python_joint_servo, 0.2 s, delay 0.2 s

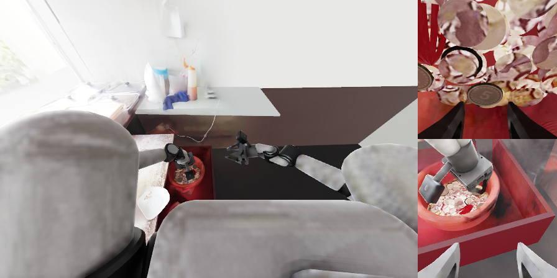R joints -2 61 -28 -127 26 11 -38, 435 -39 36, 22 87 -44, 97 -25 -1, 45. L joints -33 48 -63 -95 -70 -11 -54, 470 199 -124, 27 13 -96, -41 91 1, 35. Torso joints 694. Base. Camera 64 58 513, 70 0 -71, 0 -100 0
right.servo_j([-0.042, 1.069, -0.488, -2.225, 0.452, 0.194, -0.656])
right.gripper.move(0.045)
left.servo_j([-0.573, 0.844, -1.107, -1.655, -1.221, -0.189, -0.949])
left.gripper.move(0.035)
torso.move(0.694)
base.move(0.000, 0.000, 0.000)

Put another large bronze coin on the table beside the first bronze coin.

right.gripper.move(0.046)
left.servo_j([-0.565, 0.836, -1.105, -1.643, -1.228, -0.190, -0.942])
